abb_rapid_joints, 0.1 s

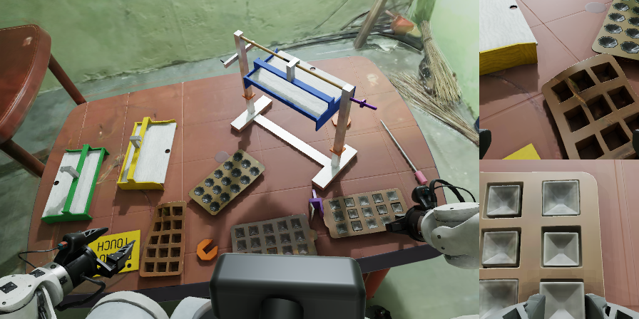R joints -140 37 90 -125 117 -8 -25, 355 -272 33, 49 10 -87, 19 -98 0, 24. L joints 131 -75 -151 -121 -9 30 -71, 248 415 125, 75 -29 -59, -36 -93 1, 82. Camera -4 -11 851, 54 17 -82, 9 -99 -14
T_ROB_R: MoveAbsJ [-139.5,37.0,90.2,-125.0,117.2,-7.8,-24.8], vmax, fine, tool0;
T_ROB_R: g_MoveTo 23.6;
T_ROB_L: MoveAbsJ [131.2,-74.9,-150.7,-121.2,-9.0,29.7,-70.8], vmax, fine, tool0;
T_ROB_L: g_MoveTo 82.4;

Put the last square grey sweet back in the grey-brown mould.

T_ROB_R: MoveAbsJ [-139.7,37.0,90.5,-124.6,117.4,-7.6,-24.6], vmax, fine, tool0;
T_ROB_R: g_MoveTo 37.6;
